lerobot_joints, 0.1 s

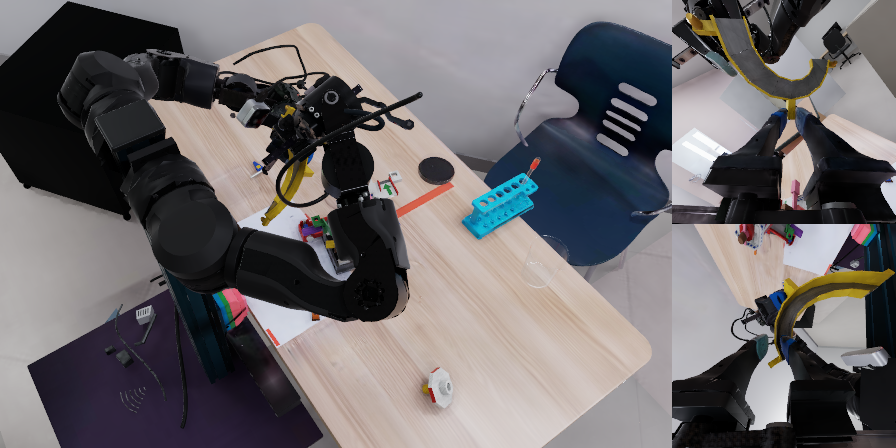R joints 105 54 -70 120 -71 -27 75, 219 -35 431, 15 58 -80, -97 -8 -24, 15. L joints -46 -38 67 80 9 -23 -74, 219 -22 348, -34 -91 23, -67 6 -74, 10. Camera -98 -572 1094, 33 47 -82, 83 -56 1
{"right_j1.pos": 105.0, "right_j2.pos": 53.8, "right_j3.pos": -69.6, "right_j4.pos": 119.5, "right_j5.pos": -70.9, "right_j6.pos": -26.9, "right_j7.pos": 75.0, "right_grip.pos": 16, "left_j1.pos": -46.2, "left_j2.pos": -38.1, "left_j3.pos": 67.3, "left_j4.pos": 79.7, "left_j5.pos": 9.1, "left_j6.pos": -22.9, "left_j7.pos": -74.3, "left_grip.pos": 10}

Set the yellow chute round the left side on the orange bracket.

{"right_j1.pos": 104.2, "right_j2.pos": 53.2, "right_j3.pos": -70.3, "right_j4.pos": 119.8, "right_j5.pos": -72.7, "right_j6.pos": -26.5, "right_j7.pos": 73.7, "right_grip.pos": 16, "left_j1.pos": -46.2, "left_j2.pos": -38.1, "left_j3.pos": 67.3, "left_j4.pos": 79.7, "left_j5.pos": 9.1, "left_j6.pos": -22.9, "left_j7.pos": -74.3, "left_grip.pos": 0}
